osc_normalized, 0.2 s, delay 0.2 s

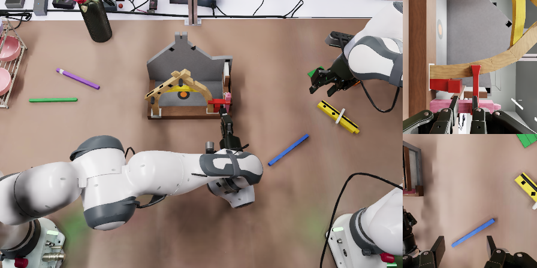R 410 -406 259, 0 25 -97, 2 -97 -25, 61. L 426 -101 95, 99 15 -1, 1 0 100, 22. Camera -188 0 1147, 45 -2 -89, -1 -100 1

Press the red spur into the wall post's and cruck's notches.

[0.000, 0.000, 0.000, 0.000, 0.000, 0.000, -0.38, 0.000, -0.003, -0.002, 0.000, 0.000, 0.000, 0.50]
